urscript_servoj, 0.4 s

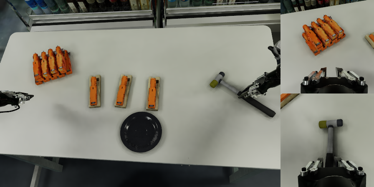R joints 13 44 -75 25 49 -8 -82, 550 -445 17, 1 50 -87, 78 -55 -31, 30. L joints -25 -12 77 -106 -98 36 -16, 516 350 92, 51 -14 -85, -26 -97 0, 26. Camera 154 -205 872, 42 15 -90, 6 -99 -13
servoj([0.2333, 0.7600, -1.3025, 0.4370, 0.8482, -0.1388, -1.4323]) # right
rq_move(171) # right
servoj([-0.4370, -0.2094, 1.3470, -1.8573, -1.7121, 0.6291, -0.2822]) # left
rq_move(182) # left

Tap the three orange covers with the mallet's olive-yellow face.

servoj([0.3297, 0.7213, -1.3229, 0.4369, 0.8092, -0.1540, -1.5212]) # right
rq_move(168) # right
